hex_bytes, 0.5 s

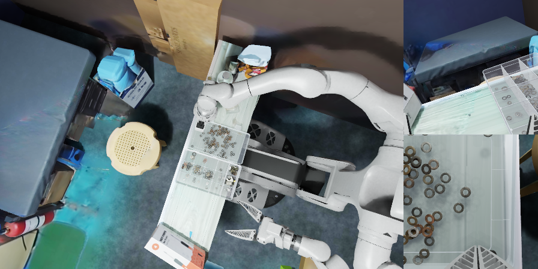R 2 1259 191, -7 99 -14, -95 -2 30, 0. L 128 1120 -226, -88 37 30, 42 30 86, 119. Camera 1278, 0 99 10, 100 0 0

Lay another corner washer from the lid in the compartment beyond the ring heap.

8117BA7CA8017FD804FFF800800800800800800028
